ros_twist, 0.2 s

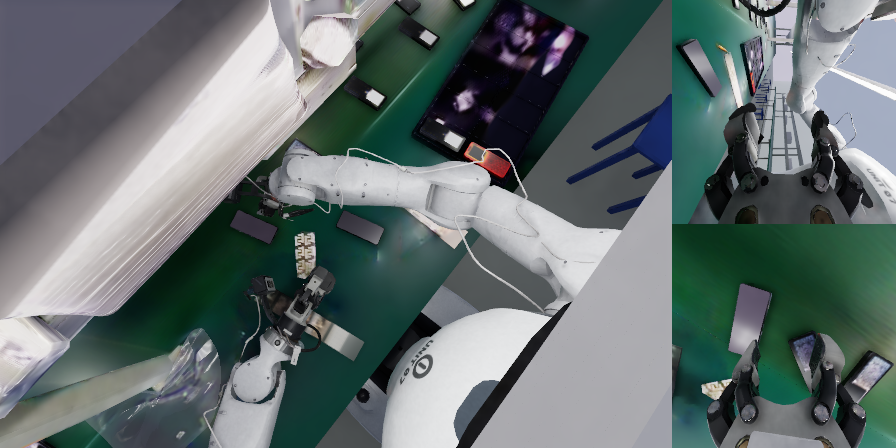R 580 -58 60, 41 28 -87, 56 -83 0, 72. L 324 -14 201, 16 -99 4, 7 5 100, 71. Camera 274 6 952, 13 -15 -98, -76 -65 0

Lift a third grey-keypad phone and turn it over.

right_twist: {linear: {x: -0.002, y: -0.064, z: -0.007}, angular: {x: 0.01, y: 0.00, z: 0.24}}
right_gripper: {position: 0.072}
left_twist: {linear: {x: 0.000, y: 0.000, z: 0.000}, angular: {x: 0.00, y: 0.00, z: 0.00}}
left_gripper: {position: 0.072}
